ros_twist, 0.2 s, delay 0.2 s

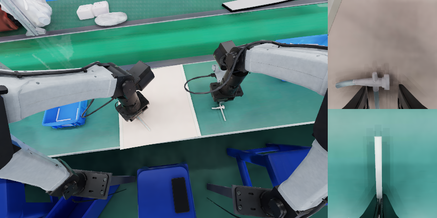R 344 -178 17, -2 0 -100, 20 -98 0, 3. L 261 145 19, 3 1 -100, 73 -68 2, 32. Camera 49 -4 556, 41 8 -91, 9 -100 -5

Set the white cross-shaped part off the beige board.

right_twist: {linear: {x: -0.001, y: 0.010, z: -0.005}, angular: {x: -0.01, y: 0.04, z: -0.01}}
right_gripper: {position: 0.000}
left_twist: {linear: {x: 0.002, y: 0.002, z: 0.000}, angular: {x: 0.00, y: 0.00, z: 0.00}}
left_gripper: {position: 0.032}
